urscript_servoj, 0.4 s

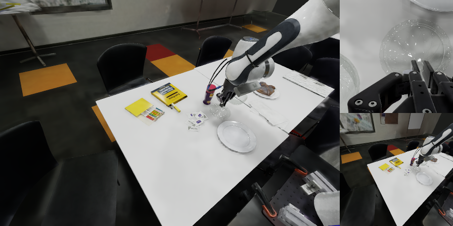R joints -3 32 -8 -121 7 153 -7, 561 -106 62, 0 0 -100, 16 99 0, 14. Camera 248 525 611, 54 -45 -72, -58 -81 7
servoj([-0.0477, 0.5607, -0.1315, -2.1130, 0.1226, 2.6746, -0.1302])
rq_move(216)

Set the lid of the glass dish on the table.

servoj([-0.0429, 0.5558, -0.1367, -2.1222, 0.1208, 2.6753, -0.1298])
rq_move(255)
